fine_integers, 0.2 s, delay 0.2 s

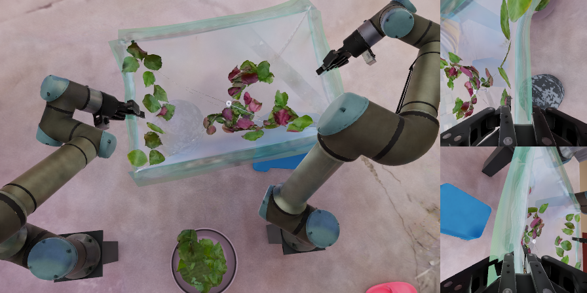R 545 -509 641, -24 61 -76, -19 73 65, 16. L 456 161 555, 2 -63 -78, -2 78 -63, 26. Camera 1 -8 1581, 29 -10 -95, -11 -99 8
54460,-50912,64059,3941,-27752,-10172,1622,45595,16136,55484,-330,29517,-10481,2639

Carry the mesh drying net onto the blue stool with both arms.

53323,-53290,63556,3701,-27872,-10188,5,45824,13699,54620,-48,29564,-10647,2
